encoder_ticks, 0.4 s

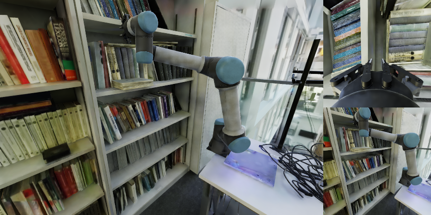R joints -132 -72 60 -170 -149 88, 484 416 764, 98 -20 2, 2 -1 -100, 28. Camera -249 887 624, 64 -69 -34, -73 -68 0
541,1223,2731,117,351,3051,28

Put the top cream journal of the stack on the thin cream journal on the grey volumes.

done
